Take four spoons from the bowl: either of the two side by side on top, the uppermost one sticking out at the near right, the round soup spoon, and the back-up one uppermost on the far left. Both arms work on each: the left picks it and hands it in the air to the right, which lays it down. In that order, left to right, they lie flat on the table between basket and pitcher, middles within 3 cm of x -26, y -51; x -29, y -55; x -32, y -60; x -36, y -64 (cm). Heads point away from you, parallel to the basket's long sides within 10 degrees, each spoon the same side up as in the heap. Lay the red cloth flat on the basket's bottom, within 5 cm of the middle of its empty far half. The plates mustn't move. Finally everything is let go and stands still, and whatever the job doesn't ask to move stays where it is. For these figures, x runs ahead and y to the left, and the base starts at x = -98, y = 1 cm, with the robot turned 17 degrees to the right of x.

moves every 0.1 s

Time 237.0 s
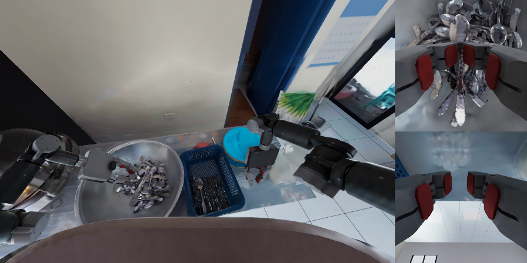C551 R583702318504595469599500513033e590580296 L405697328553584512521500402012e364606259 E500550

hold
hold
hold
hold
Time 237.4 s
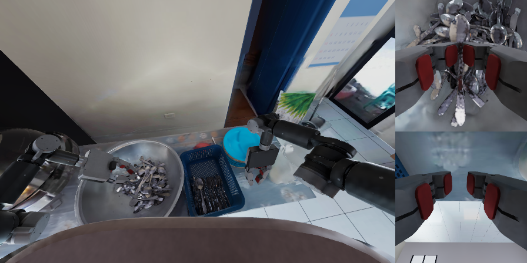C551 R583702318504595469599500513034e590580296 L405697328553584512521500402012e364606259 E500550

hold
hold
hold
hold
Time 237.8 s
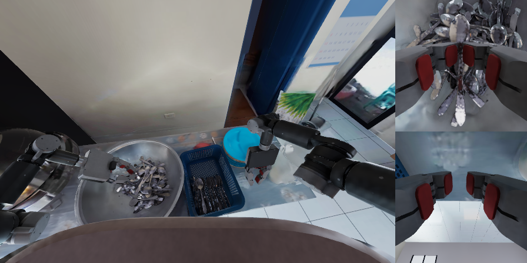C551 R583702318504595469599500513035e590580296 L405697328553584512521500402012e364606259 E500550

hold
hold
hold
hold
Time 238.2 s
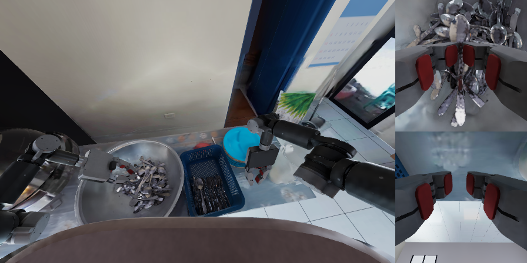C551 R583702318504595469599500513035e590580296 L405697328553584512521500402012e364606259 E500550

hold
hold
hold
hold
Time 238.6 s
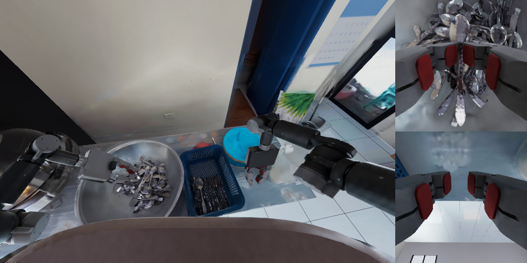C551 R583702318504595469599500513038e590580296 L405697328553584512521500402012e364606259 E500550

hold
hold
hold
hold
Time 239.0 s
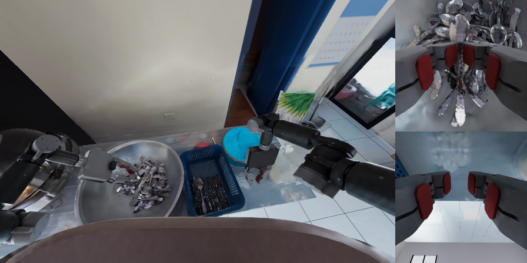C551 R583702318504595469599500513038e590580296 L405697328553584512521500402012e364606259 E500550

hold
hold
hold
hold
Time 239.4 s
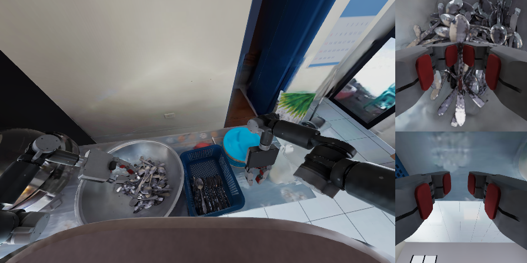C551 R583702318504595469599500513038e590580296 L405697328553584512521500402012e364606259 E500550

hold
hold
hold
hold
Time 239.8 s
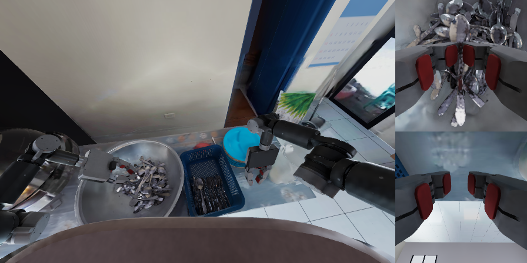C551 R583702318504595469599500513035e590580296 L405697328553584512521500402012e364606259 E500550

hold
hold
hold
hold
